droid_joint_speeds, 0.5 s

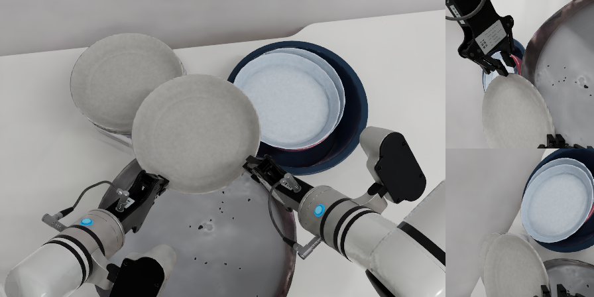R joints 131 103 -51 120 -10 -60 102, 378 -22 212, 60 39 -70, -52 -48 -71, 14. L joints -32 -68 -38 -117 153 -35 42, 381 111 199, 54 -45 -71, -54 45 -71, 4. Camera 167 54 939, 32 -5 -95, -14 -99 0

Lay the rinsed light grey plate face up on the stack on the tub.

[-0.50, -0.52, -0.26, -0.10, -0.83, 0.14, 0.29, 0.75, -0.30, 0.18, 0.22, 0.44, -0.48, 0.45, 0.20, 1.00]
